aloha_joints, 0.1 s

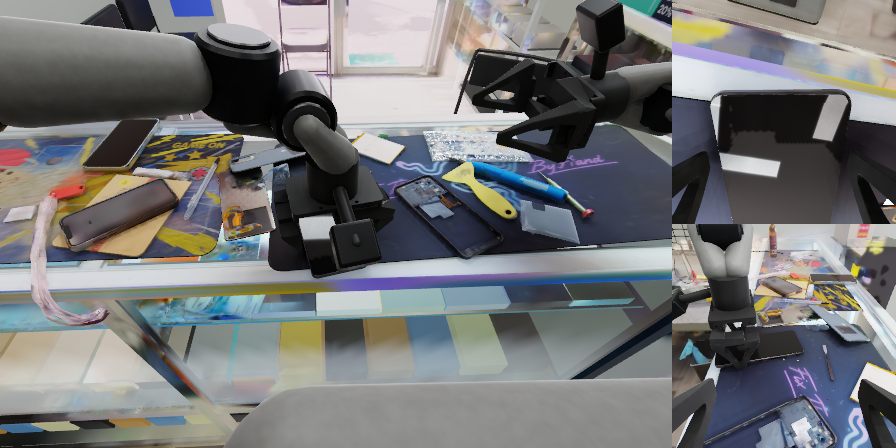R joints -44 88 -45 -117 72 -13 -70, 438 -140 149, 0 98 -18, 100 0 1, 89. L joints -80 58 -76 -128 -12 -16 -77, 352 59 18, -1 0 -100, -23 97 0, 87. Torso joints 680. Base. Camera 65 62 356, 68 -1 -73, -2 -100 0
[-1.404, 1.014, -1.329, -2.229, -0.213, -0.271, -1.352, 0.97, -0.770, 1.535, -0.781, -2.042, 1.258, -0.235, -1.215, 0.99, 0.680, 0.000, 0.000, 0.000]

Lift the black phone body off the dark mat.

[-1.405, 1.010, -1.329, -2.229, -0.214, -0.265, -1.352, 0.87, -0.770, 1.535, -0.781, -2.042, 1.258, -0.235, -1.215, 0.99, 0.680, 0.000, 0.000, 0.000]
